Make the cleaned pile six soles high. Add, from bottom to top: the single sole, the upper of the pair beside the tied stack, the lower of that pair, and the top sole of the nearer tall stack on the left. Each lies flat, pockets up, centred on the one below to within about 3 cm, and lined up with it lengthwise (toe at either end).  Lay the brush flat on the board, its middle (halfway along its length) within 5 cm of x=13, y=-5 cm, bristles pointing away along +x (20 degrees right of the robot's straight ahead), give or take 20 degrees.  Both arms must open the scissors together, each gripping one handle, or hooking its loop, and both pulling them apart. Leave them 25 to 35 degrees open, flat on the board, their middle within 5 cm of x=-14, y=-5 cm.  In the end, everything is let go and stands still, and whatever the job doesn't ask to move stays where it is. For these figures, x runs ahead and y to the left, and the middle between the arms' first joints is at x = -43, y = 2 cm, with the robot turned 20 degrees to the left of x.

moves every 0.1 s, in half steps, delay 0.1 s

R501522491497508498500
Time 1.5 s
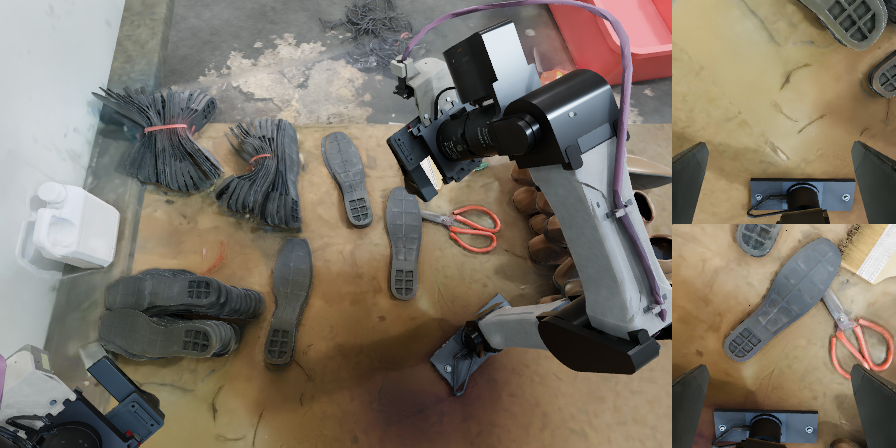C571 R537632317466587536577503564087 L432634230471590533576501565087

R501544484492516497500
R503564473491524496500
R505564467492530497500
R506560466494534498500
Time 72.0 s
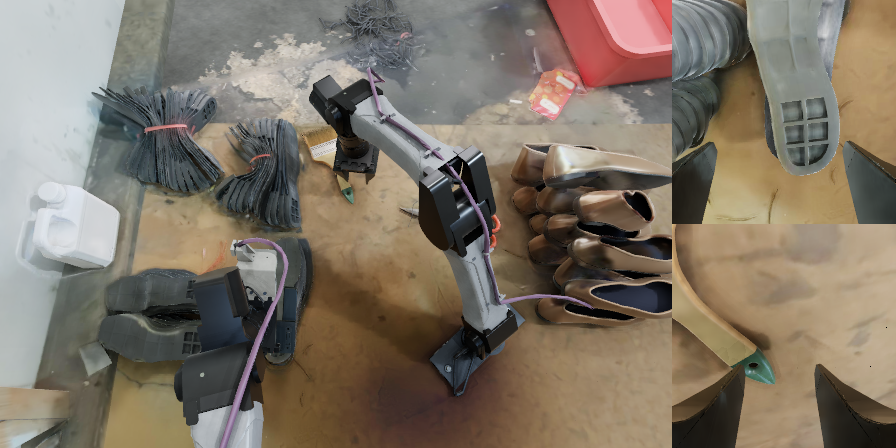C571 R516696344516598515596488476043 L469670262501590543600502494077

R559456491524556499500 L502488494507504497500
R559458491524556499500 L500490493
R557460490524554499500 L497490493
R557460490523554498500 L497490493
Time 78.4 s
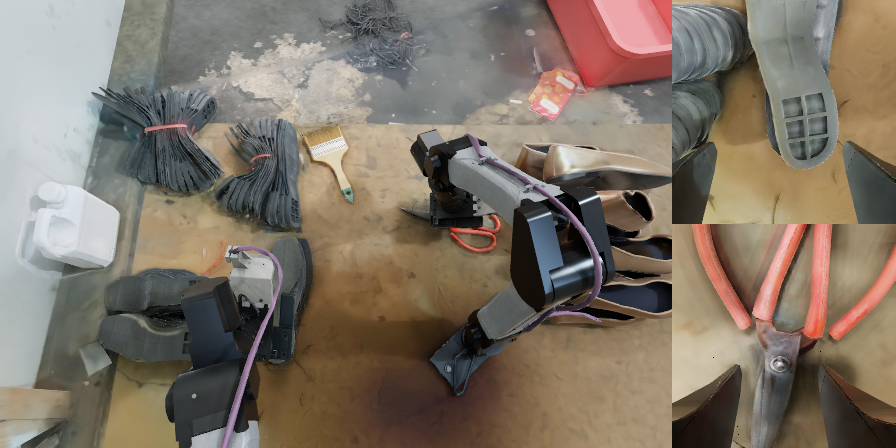C571 R564701320545589496489501401047 L469668261503588547600501491077

R504510498
R504510498
R506510499
R504510501
R504510498
R504510498
R506508499
R506508499
R504508501
R504510501
R504510501
R503508499
R504508498
R504508501
R504510501
R504508501
R504508501
R503508499
R504510501
R504510501
R504508501
R504508498
R503512499
R504516501
R504516498
R505514496
R505512496497498498460
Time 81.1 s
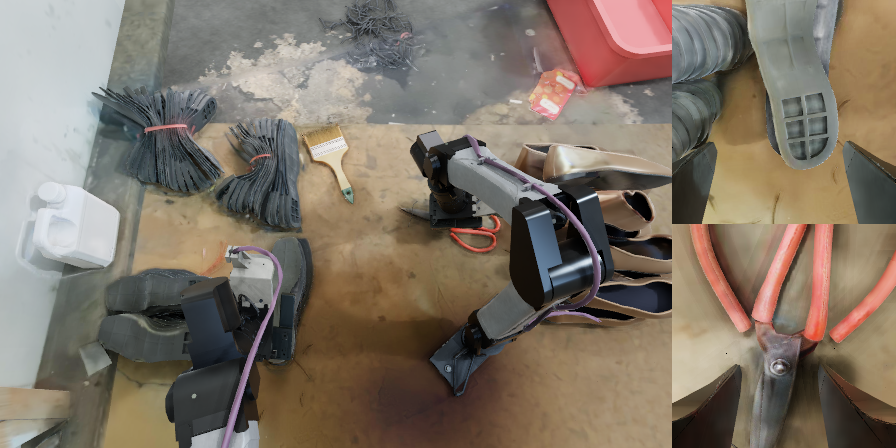C571 R564702320545589496489501401047 L469668261503588547600501491077

R504510498497498498460
R505510496495498497472
R505510496495500497478
R504510498497500498478
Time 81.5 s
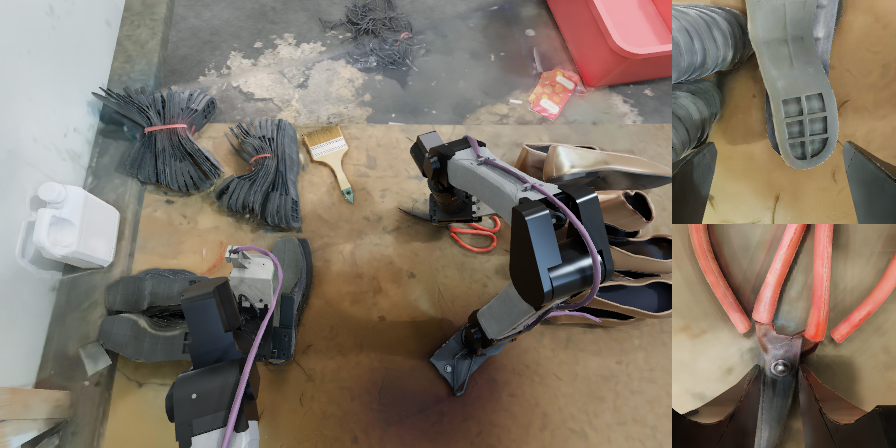C571 R564702320545589496489501401023 L469668261503588547600501491077

R503510499497498498478
R503488499497486498490
R503466499497474498490
R497448498498460499490
R491430496501450498490
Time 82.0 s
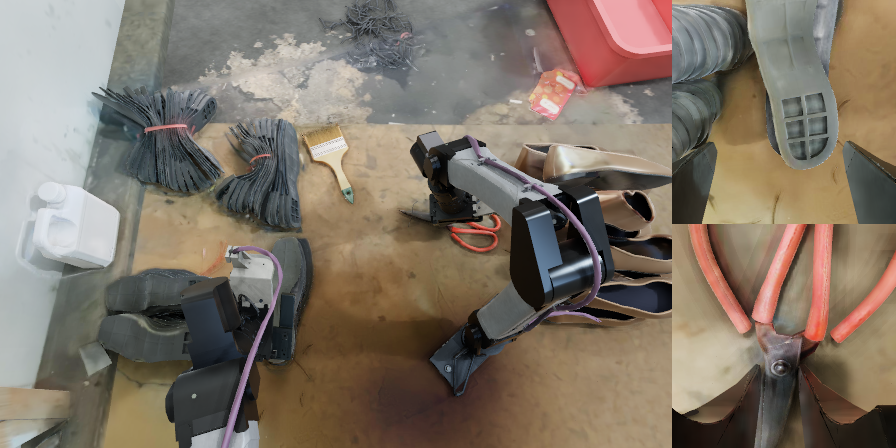C571 R564701319545589497494499400023 L469668261503588547600501491077

R478432493503444499490
R467442485502438497490
R453460476499438497490
R448474463499440494490
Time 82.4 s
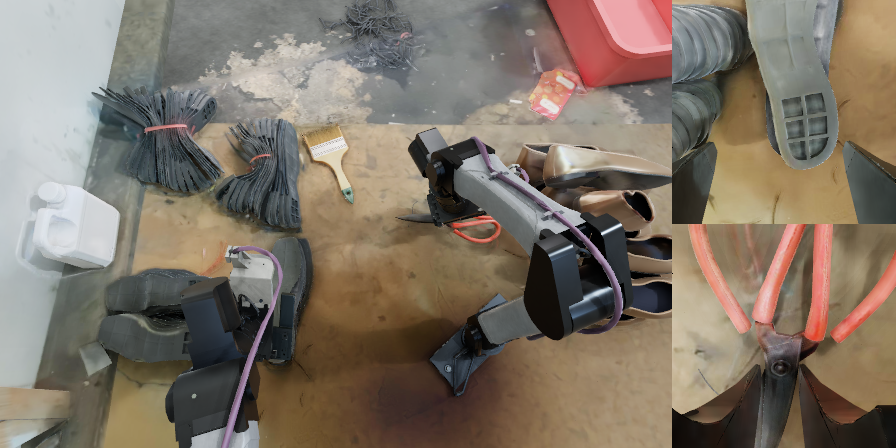C571 R560693318543590510519502402023 L469668261503588547600501491077

R444488454497442493490
R441492452499444494490
R441492454501444496490
R439492458502446497490
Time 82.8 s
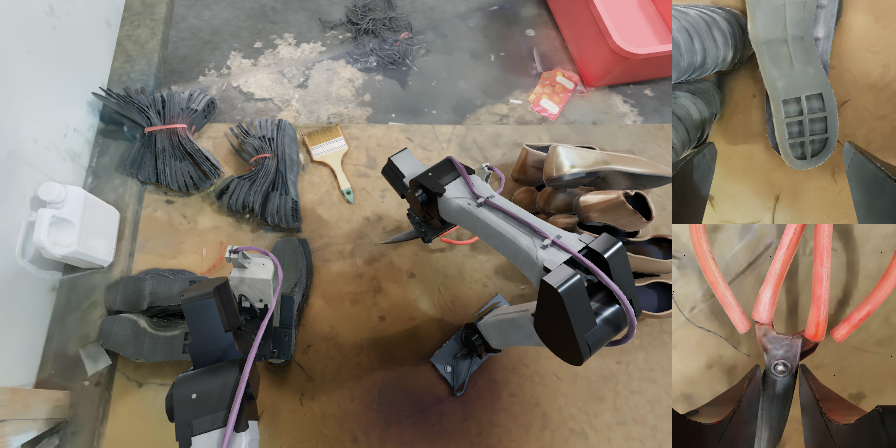C571 R550691310539590520547500412023 L469668261503588547600501491077

R439492458504446498490
R435492460504446498490
R435492460504446498490
R435492460504446498490
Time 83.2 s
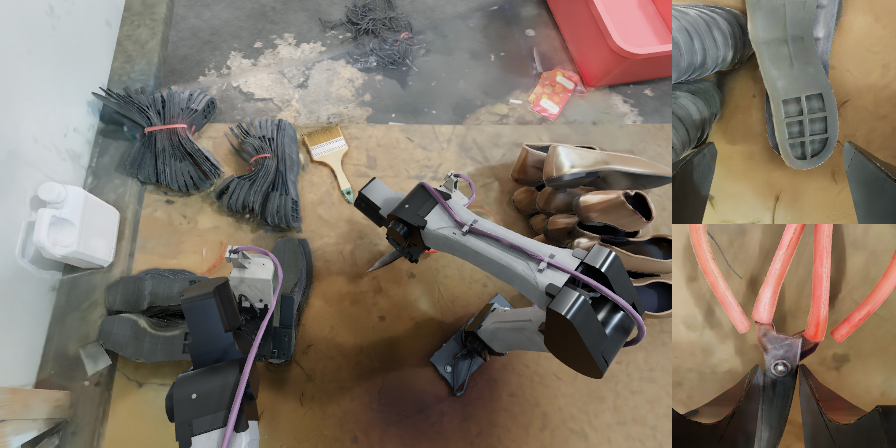C571 R539691302532590530570499429023 L469668261503588547600501491077

R435494460504446501490
R437496461504446501490
R447506465504446498490
R456516469504448498490
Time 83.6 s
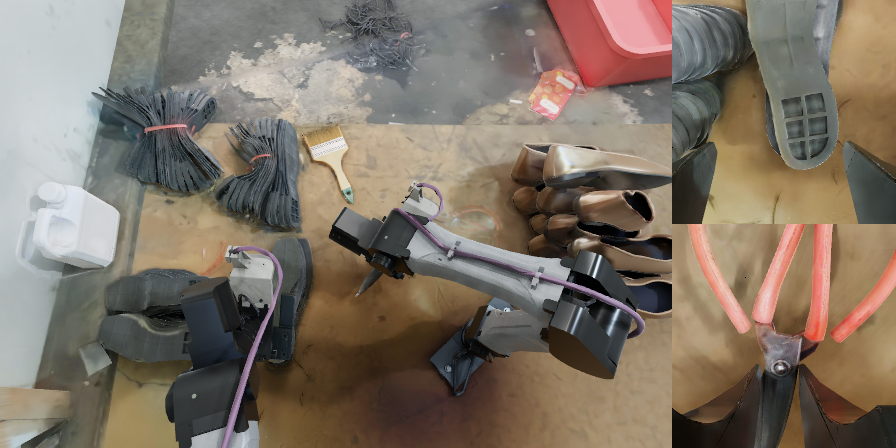C571 R528692295520590538587502450023 L469668261503588547600501491077

R476514482502462497490
R490520489502466494490
R494526494502468494490
R494528491502468494490
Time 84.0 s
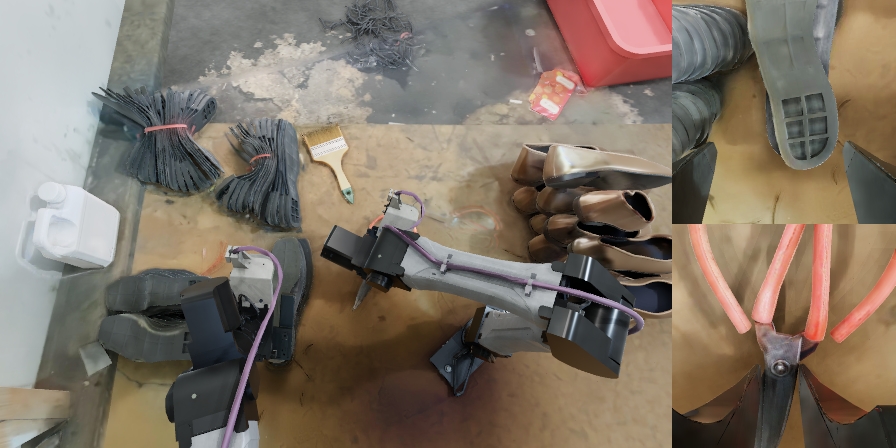C571 R523695292512590542594503467023 L469668261503588547600501491077

R496524492502470494490
R497514493501476496490
R502512497499484494490
R503512499499488497490
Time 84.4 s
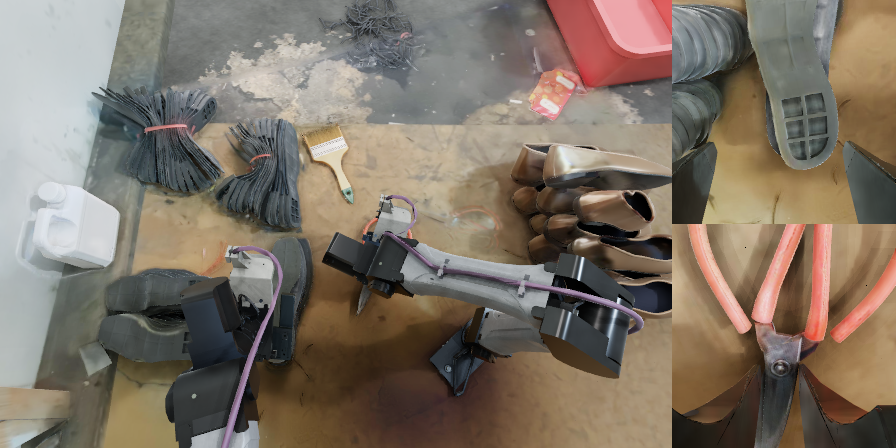C571 R523699292508590544597502477023 L469668261503588547600501491077

R501512503499490497490
R503514502499492497490
R503514502499494497490
R505512503
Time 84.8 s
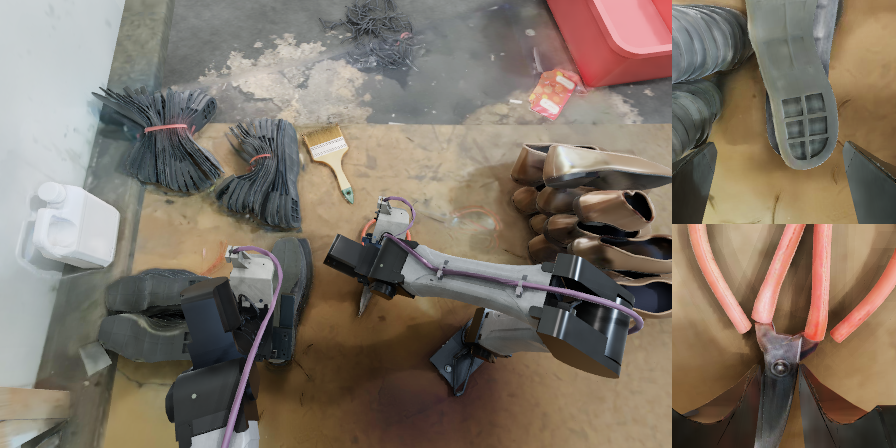C571 R523701292507589544598502480023 L469668261503588547600501491077

R503506502
R501504503
R499504502
R499504502
R499504502
R499504502
R499504502
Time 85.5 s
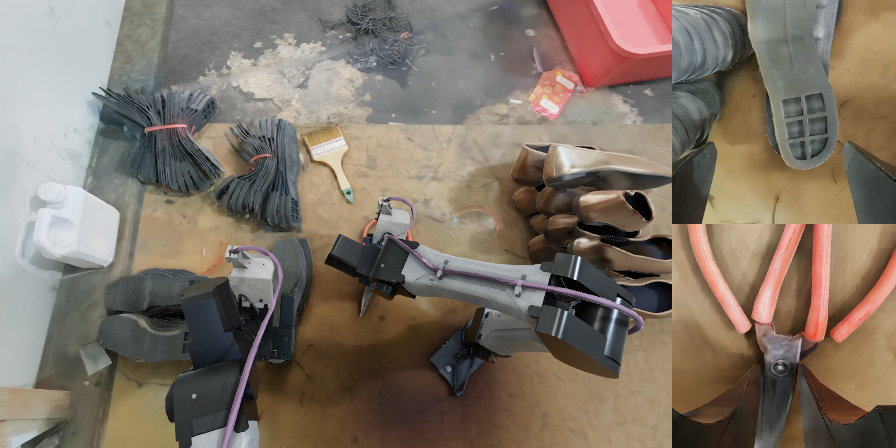C571 R524702292507589544598502480023 L469668261503588547600501491077

hold
hold
hold
hold
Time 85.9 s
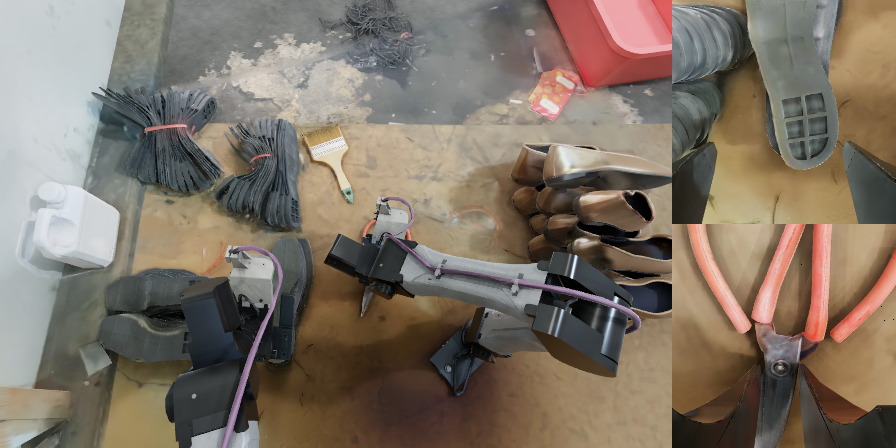C571 R524702292508590544598500482023 L469668261503588547600501491077

hold
R499500502502500501517
R500500500501500503517
R500500500500500500515
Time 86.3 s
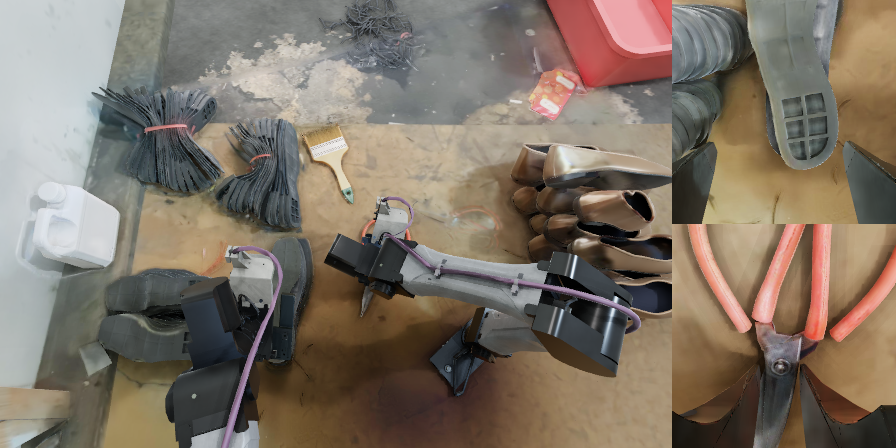C571 R524702292507589544598501482031 L469668261503588547600501491077

R504500498
R504500498
R504500498
R504500498
R504476498494502501500
R504452498491504503500
R511436517482508512500
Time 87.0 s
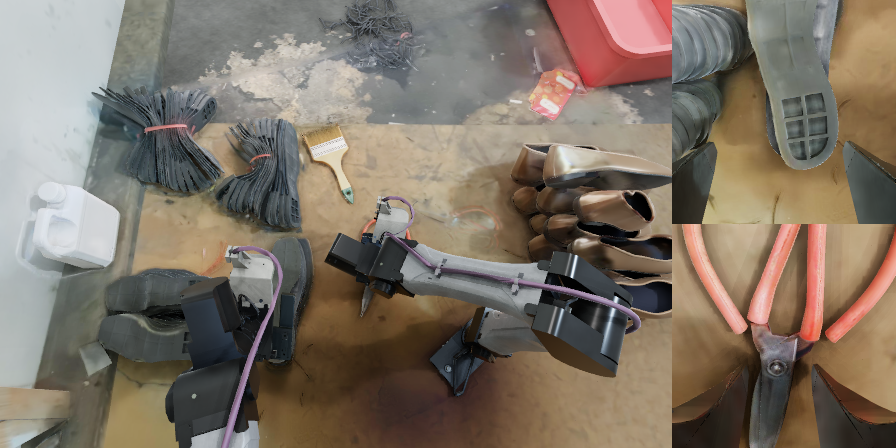C571 R526702292510590542598498481039 L469668261503588547600501491077

R511428538479510525500
R515440536480508523500
R523466534480500520500 L510504511502502501500
R528486538479498517500 L517508521503502499500
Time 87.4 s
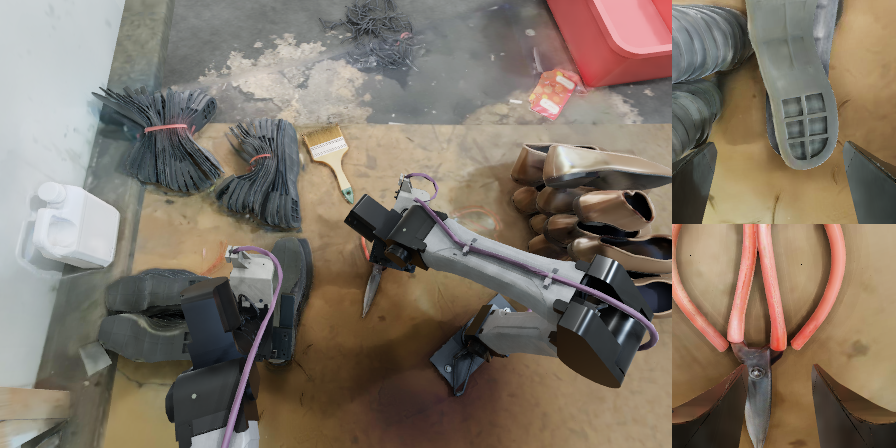C571 R532694298509594532596501471039 L469668261503588547600501491077

R539496547479498517500 L526512529503504499500
R518494531486494515500 L525516521
R505496525488490514500 L537528531498502496492
R501494524491492513500 L547534548498502496492
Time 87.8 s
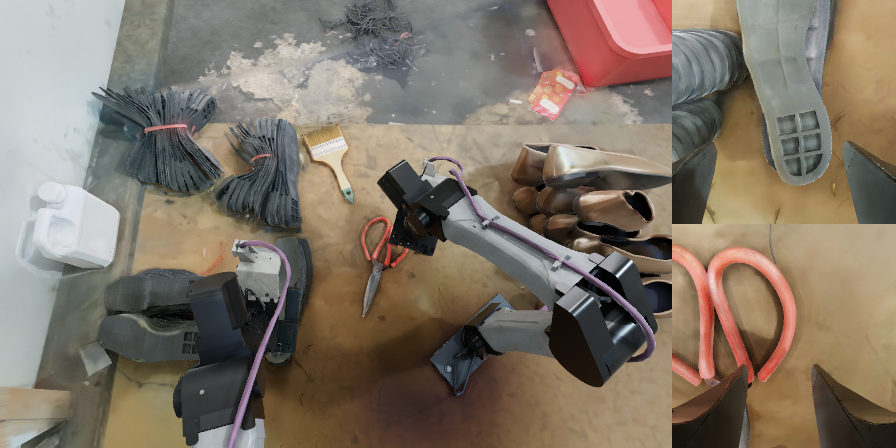C571 R540695304506597522594501467039 L471667266504586551599502489075

R505494532493496514500 L556540556496504495495
R496492524497496512500 L558542557496502495493
R486490517499494509500 L556536563501500496493
R480488513502494508500 L558528569502500497500
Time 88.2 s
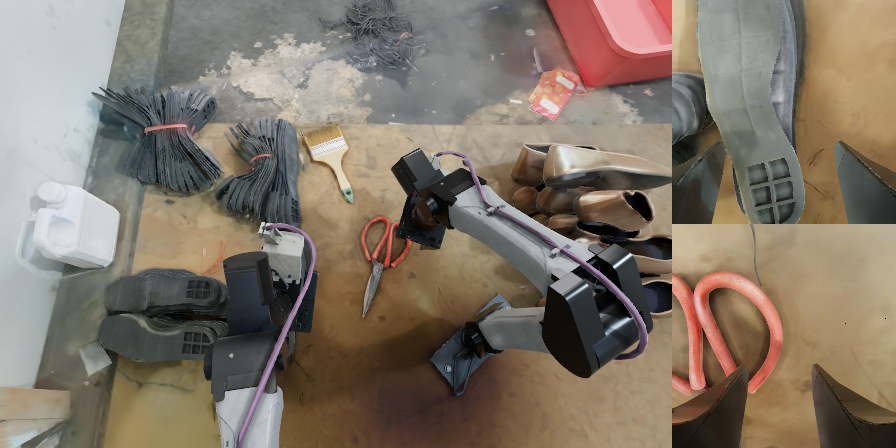C571 R543696306504598517594502467039 L480673274509585552599499484065

R481488511502496508500 L558526569504500498494
R482486512502498508500 L556526571504500498494
R482486512502498508500 L556526568504502498500
R482486512502498508500 L558528569504502498493
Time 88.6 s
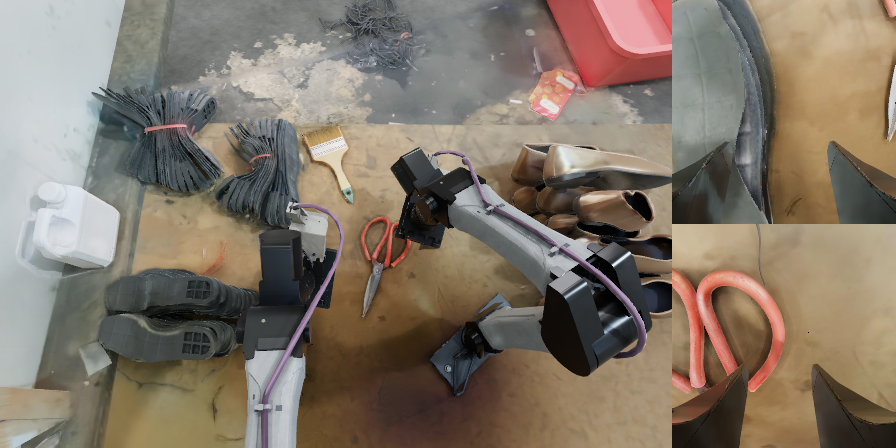C571 R543696306503599517595503468039 L489676285513583555598497480058

R483488511502498508500 L558532569502502497493
R483488511503500507500 L560532568501502498500
R483488511503500507500 L560536568504502498494
R483488511503500507500 L560540568504502498494
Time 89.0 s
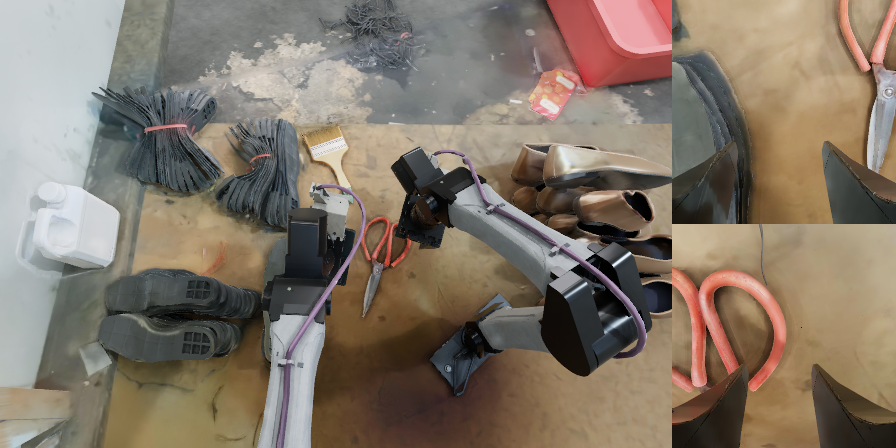C571 R543696306502599517595503469039 L498681296517581557597496476050

R483488511503500507500 L558542565504502498500
R483488511503500507500 L556544561503502499494
R483488511503500507500 L550544552501500498494
R486492507501500506500 L544540546501500498500
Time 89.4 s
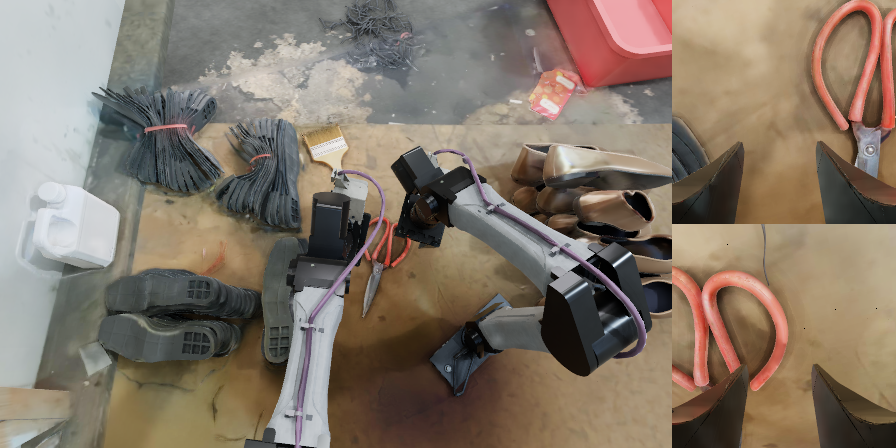C571 R543695307502598517595504469039 L507686306521578559596495473042

R491496503 L536534540
R494498501 L531530533500500500500
R494498501 L525522524
R494498501 L523522520
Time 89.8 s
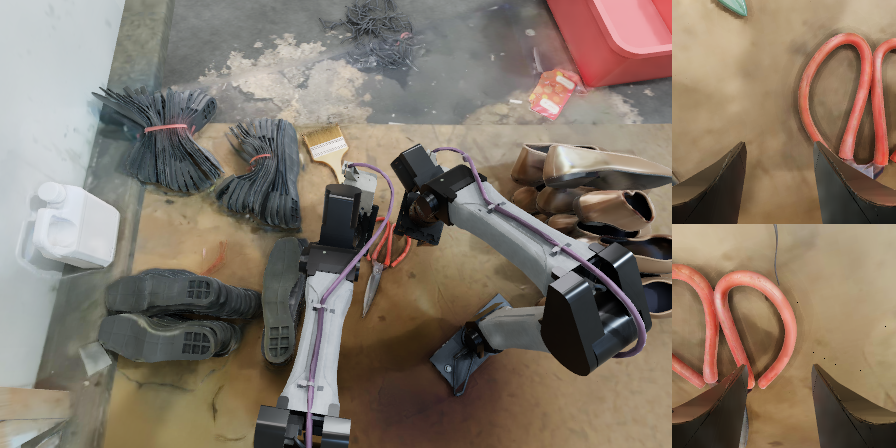C571 R542695308500598518595505469039 L511690311522577559596494471040

R494498501 L522522521502498501500
R497500501 L523526520
R497500501 L522528517
L522528517497500501500
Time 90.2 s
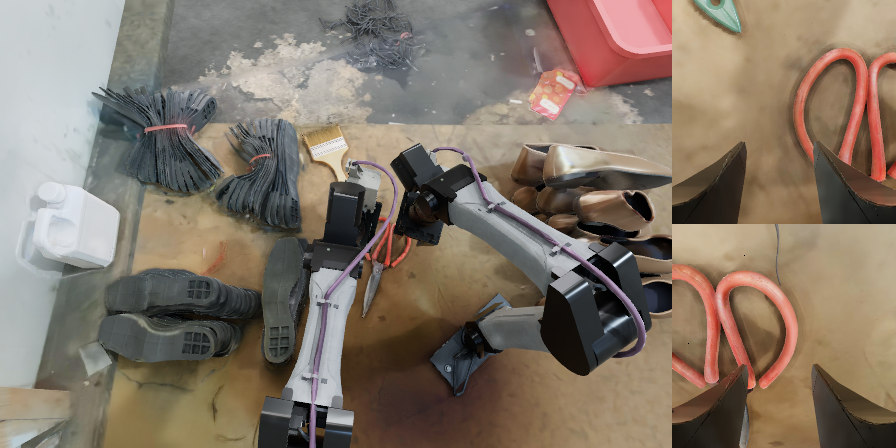C571 R542695308500598518595505469039 L513691313523576561595495471040

L521526519
L520522518
L517520514
L515518510
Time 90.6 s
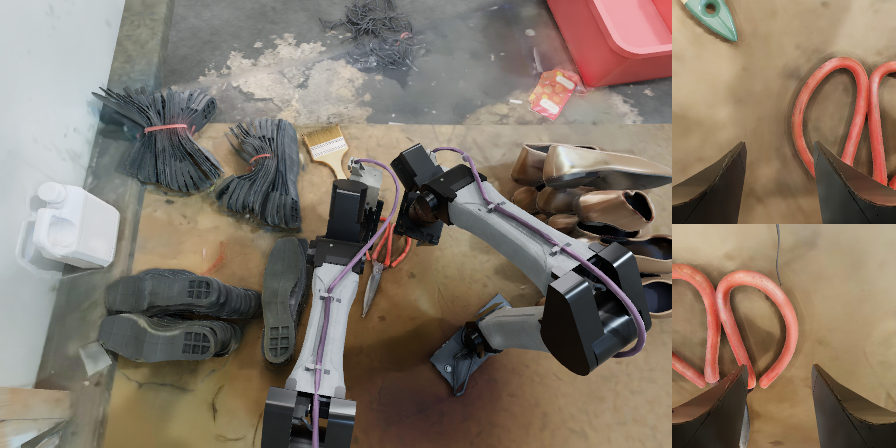C571 R541695308500598518595506469039 L514692315523576560595495470040

L514518507
L514518507
L514518507
L514518507
L514518507
L514518507
L512516503
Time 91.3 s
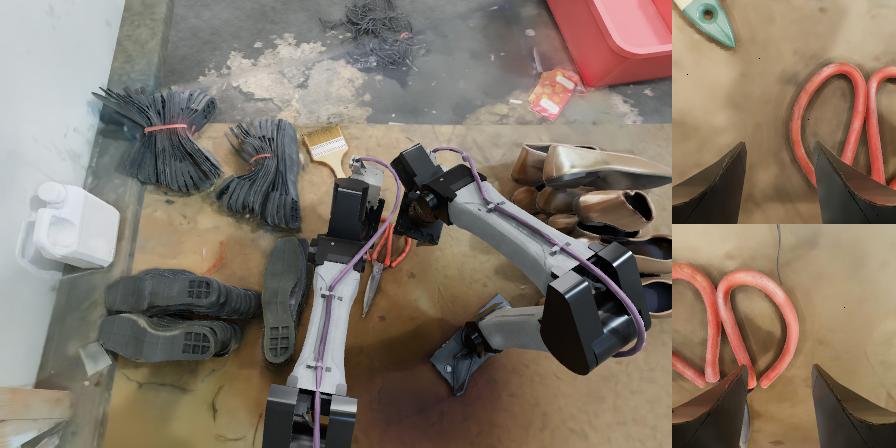C571 R541695308500598518595506469039 L515693316523576560595494470040

L504510501
L501502503
L499502504
L501502503
L501502503
L501504503
L501502503
L501502503
L501502503
L501502503
L501502503
hold
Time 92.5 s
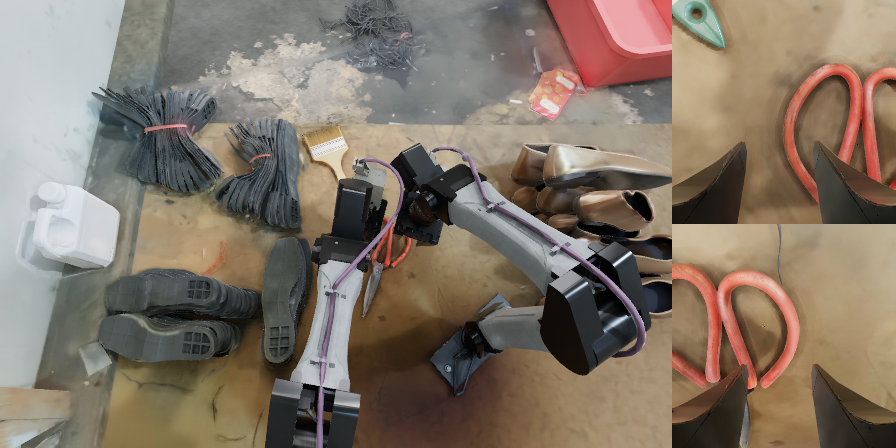C571 R541695308500598518595506469039 L516694316523577560595494470040

hold
hold
hold
hold
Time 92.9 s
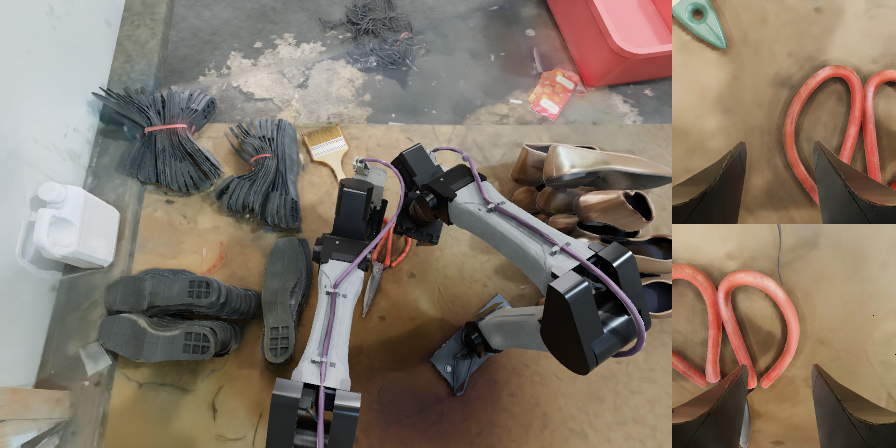C571 R541695308500598518595506469039 L516694316523577560595495471040

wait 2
R504512498500504500500 L506516499502504501500
R509524497500508500500 L511526495502506501500
R515532488498510499500 L512538486497508501500
R523534477493508496500 L505546477492506502500
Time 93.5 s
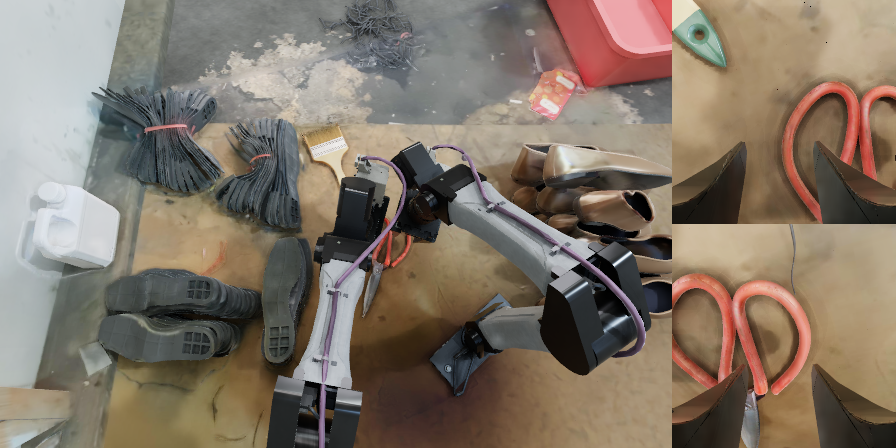C571 R540695310498598521594509468039 L517693318524574563595495470040

R522536474492506495500 L501552477491506503500
R518532480493504496500 L498548477492504502500
R519534479493504496500 L498546477492504502500
R520536477492502495500 L497544476492504502500
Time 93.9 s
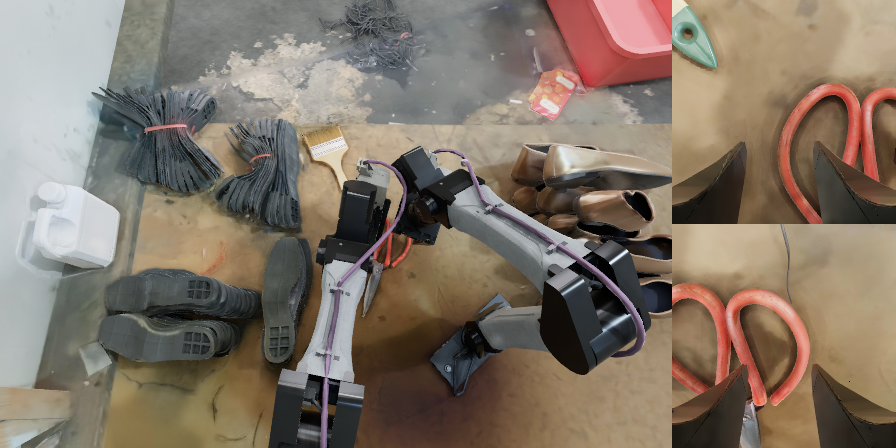C571 R540698310498598521594510466039 L518697318524574563595495470040

R520536477492502495500 L498546477492504502500
R520538477492502495500 L498546477492504502500
R520532477492502495500 L497542476491504503500
R520526477492502495500 L498534474491504503500
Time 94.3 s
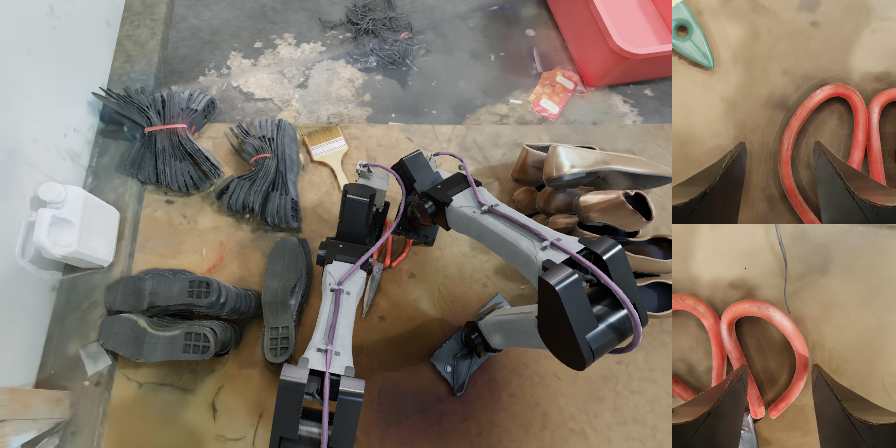C571 R541701310498598521593509465039 L518700318524574563595495470040

R519520479493502496500 L498528477492504502500
R519518479493502496500 L498526477493504503500
R518518476492502495500 L497526476493504503500
R517518478493502496500 L497526476493504503500
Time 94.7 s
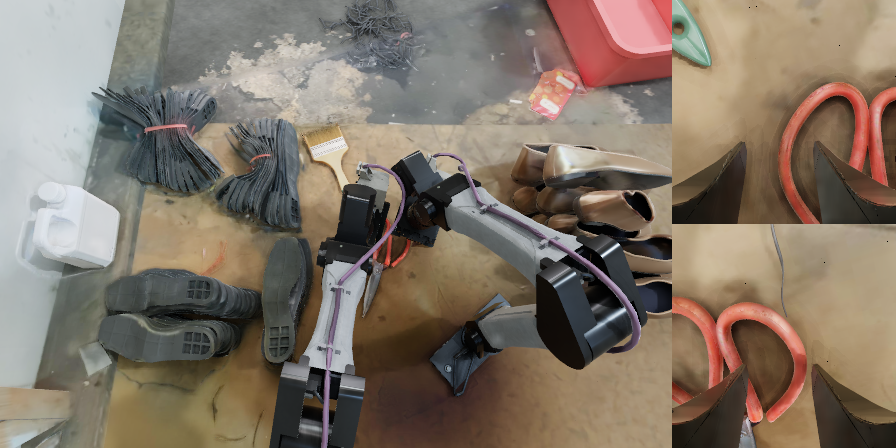C571 R541701310498598521593509465039 L518701318524574563595495469040

R517518478493502496500 L495524478493504503500
R517518478493500496500 L497522479493504503500
R517518478493500496500 L496522481493504503500
R517518478493500496500 L496522481493504503500
R517518478493500496500 L497522479493504503500
R517518478493500496500 L496522481493504503500
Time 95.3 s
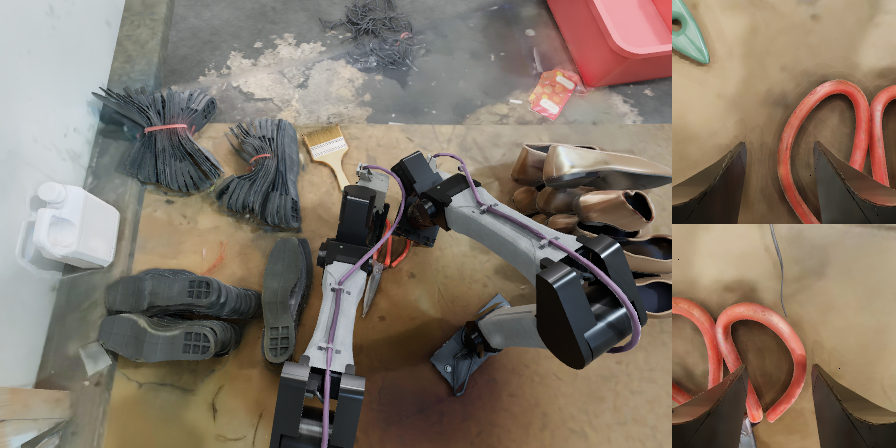C571 R541702309498598521593509465039 L518701318524574562595495469040

R514512483495500497500 L496522481493504503500
R508504491 L496522481493504503500
R505500496 L496522481493504503500
R504500498 L496522481493504503500
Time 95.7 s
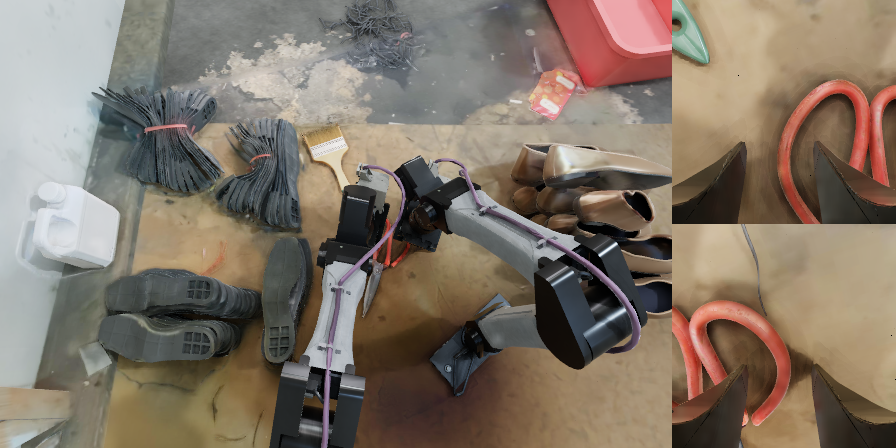C571 R542703307500598518593507464039 L518701318524575562595495469040

R504500498 L498520482494504501500
R502500497 L499512487
L500506493
L500506493
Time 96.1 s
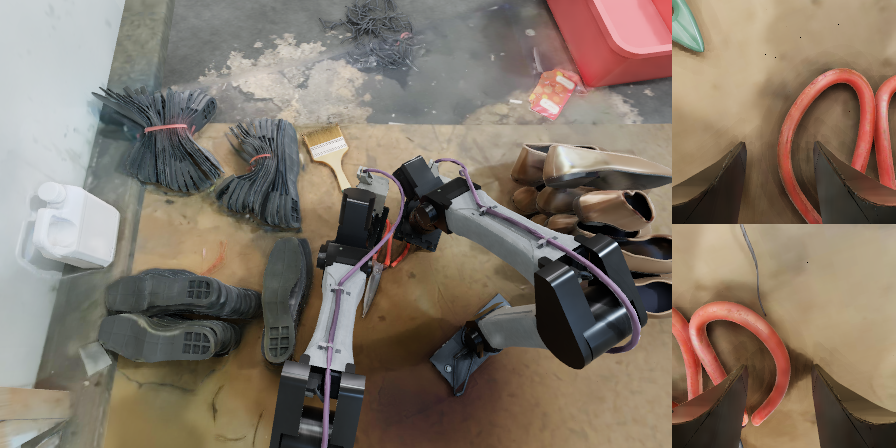C571 R543703307500598518593507464039 L518703316524576561595496468040

R502500497 L500506493
L501506491
L500506493
L500506493
L501506491
L500506493
R500498500500500500461 L501506491496500499460
R500498500500500500461 L500506493496500499460
R500498500500500500483 L500504493497500498483
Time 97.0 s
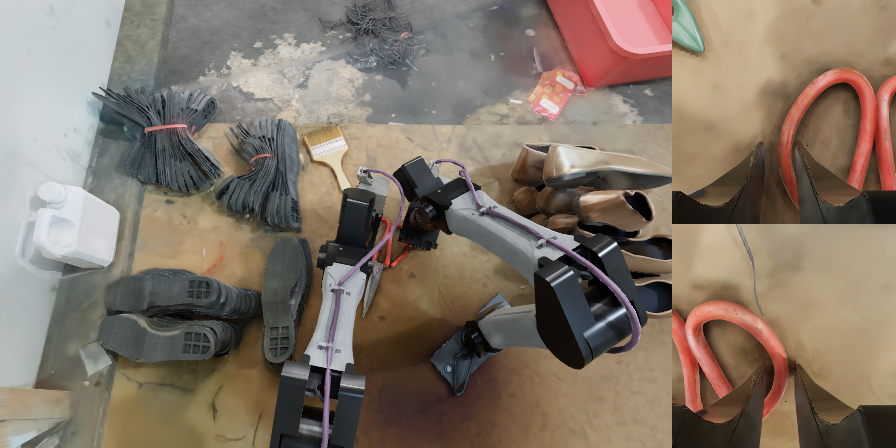C571 R543704307500598518593507464013 L518703316524576561595496468014

R502498501501500498492 L499504494498500499492
R502498501501500498492 L499504494497500501492
R502498501501500498492 L497504493497500501492
R505498496501508498492 L493500493498492499492
R511496490501516498492 L486496493498482499492
R514496485501522498492 L478496490497474501492
R514496485501526498492 L473494487497468501492
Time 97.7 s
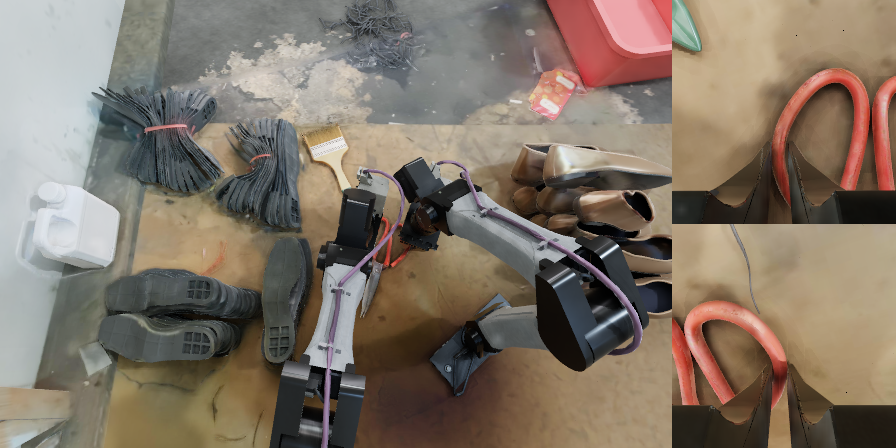C571 R543704306500598518592507461009 L518703316524576561595495470009

R514496485501526498492 L471494486497466501492
R513498487500526500492 L468494486499464502492
R511498490500522500492 L470494487499468502492
R510498488501524498492 L470494487501470503492
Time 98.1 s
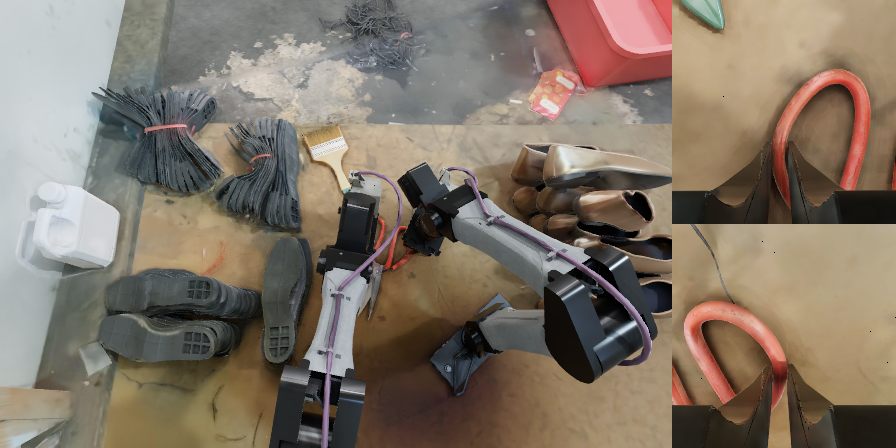C571 R545703304502598518588507453009 L515703315517576563598494481009

R512500486501524498492 L470494487501470503492
R510500488500522500492 L472494489499472504492
R504500493500516500492 L475494491499476504492
R502498497500510500492 L478492493499482504492
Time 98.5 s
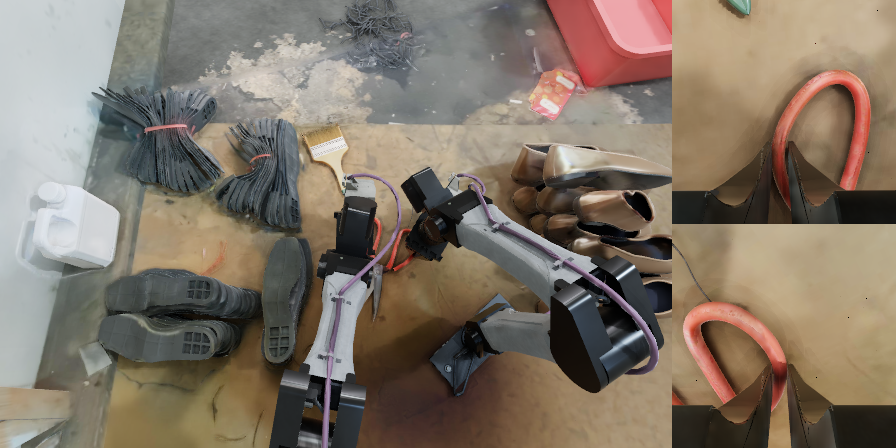C571 R546703302504598518583507445009 L514703314511576564599494491009

R501498498500508500492 L481494492498486503492
L484492492498488503492
L484492492499490504492
L486492493501490503492
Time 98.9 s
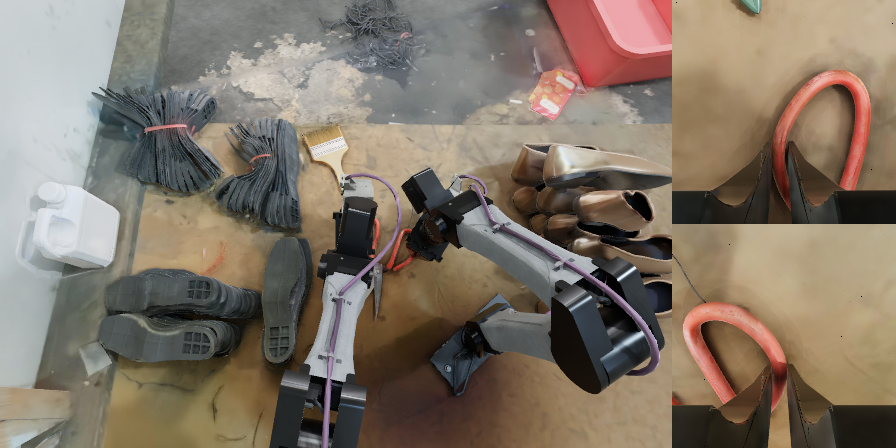C571 R546703302505598518582507443009 L513703314509576564600494494009

L486492493499492504492
L486494493499492504492
L486492493499492504492
L486492493499492502492
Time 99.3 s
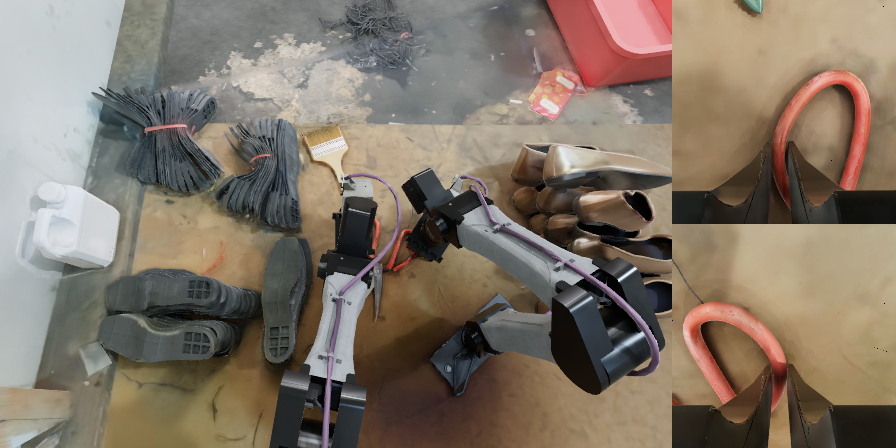C571 R546703301505598518581506442009 L513703314508576564600494494009

L486492493501492503492
L486492493501492503492
L487494491498492503492
L487494491498492503492
L486492493499492504492
L486492493499492504492
L486492493499492504492
L486492493499492504492
L486492493499492504492
